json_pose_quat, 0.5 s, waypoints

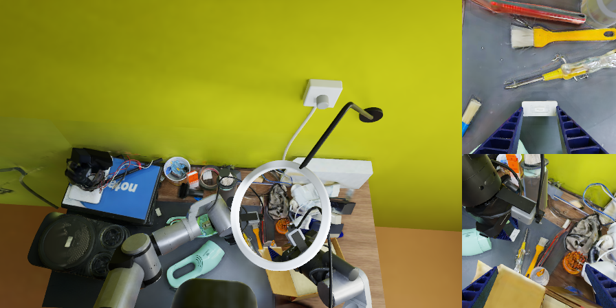R 349 -215 211, 59 49 -64, 64 -77 0, 103. L 405 -61 37, 7 -24 -97, -97 -26 0, 41. Camera 67 -38 1340, 46 1 -89, 6 -100 2
{"right": {"position": [0.349, -0.215, 0.211], "rotation": [0.145, -0.851, -0.307, -0.400], "gripper": 0.103}, "left": {"position": [0.405, -0.061, 0.037], "rotation": [0.075, 0.787, -0.603, 0.102], "gripper": 0.041}}

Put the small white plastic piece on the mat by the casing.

{"right": {"rotation": [0.145, -0.851, -0.308, -0.400]}, "left": {"position": [0.406, -0.059, 0.021], "rotation": [0.076, 0.783, -0.609, 0.099], "gripper": 0.034}}
